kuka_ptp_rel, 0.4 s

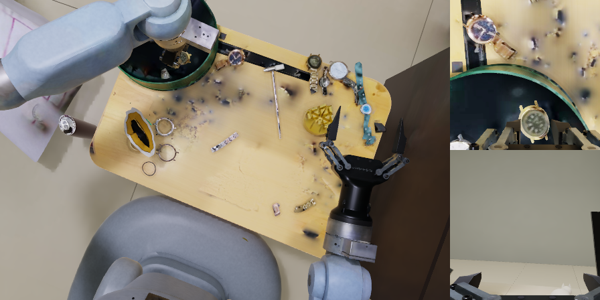R joints -88 69 24 121 15 4 5, 475 -188 350, 98 19 3, 19 -98 1, 103. L joints 8 -54 36 -79 24 37 79, 495 191 103, 0 0 -100, -100 3 0, 32. Camera 293 9 1056, 4 1 -100, 37 -93 1

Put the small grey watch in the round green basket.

L: PTP_REL {A1 -1.96, A2 -1.12, A3 1.98, A4 7.11, A5 -3.92, A6 -0.58, A7 -3.63}
L: GRIP(18.0)
